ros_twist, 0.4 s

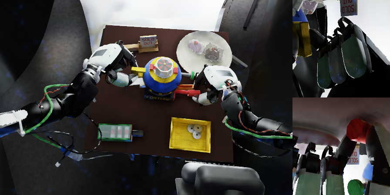R 440 -123 22, 2 86 -51, -100 2 1, 18, tips 46 93 67, 47 50 71, 21 76 6, 35 74 -10, 48 73 -25. L 460 77 101, 4 -94 -35, 100 3 3, 13, tips 32 -89 70, 31 -50 73, 20 -73 13, 36 -71 1, 49 -73 -16. Camera 131 19 767, 35 3 -94, 7 -100 0

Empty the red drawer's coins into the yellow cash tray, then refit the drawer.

right_twist: {linear: {x: -0.003, y: 0.004, z: 0.001}, angular: {x: 0.02, y: 0.00, z: 0.00}}
right_gripper: {position: 0.048}
right_thumb: {thumb_x: -0.002, thumb_y: 0.023, thumb_z: 0.006}
right_index: {index_x: 0.000, index_y: -0.022, index_z: 0.007}
right_middle: {middle_x: 0.000, middle_y: 0.000, middle_z: 0.000}
right_ring: {ring_x: 0.000, ring_y: 0.000, ring_z: 0.000}
right_little: {little_x: 0.000, little_y: 0.000, little_z: 0.000}
left_twist: {linear: {x: -0.003, y: -0.001, z: -0.001}, angular: {x: 0.01, y: 0.01, z: -0.01}}
left_gripper: {position: 0.040}
left_thumb: {thumb_x: -0.001, thumb_y: -0.023, thumb_z: 0.007}
left_index: {index_x: 0.001, index_y: 0.021, index_z: 0.007}
left_middle: {middle_x: 0.000, middle_y: 0.000, middle_z: 0.000}
left_ring: {ring_x: 0.000, ring_y: 0.000, ring_z: 0.000}
left_little: {little_x: 0.000, little_y: 0.000, little_z: 0.000}
